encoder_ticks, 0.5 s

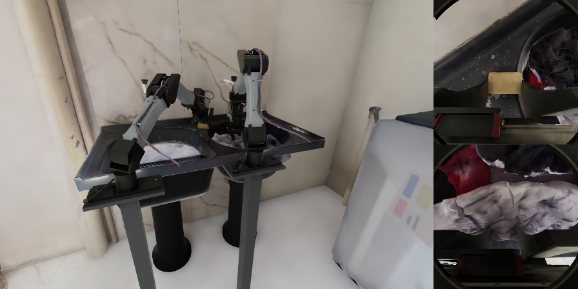R joints -13 107 59 -36 0 -3, 285 -295 -21, 9 -2 -100, -17 -99 0, 48. L joints -39 146 115 -5 -3 -2, 515 -178 19, 66 -47 -59, -59 -81 0, 71. Camera -583 138 384, 86 -31 -40, -34 -94 0
1904,3267,2717,1634,2049,2013,48,1603,3708,3360,1988,2018,2029,71

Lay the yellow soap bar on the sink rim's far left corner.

1914,3071,2909,1279,2045,2020,5,1605,3655,3354,1932,1961,1985,30
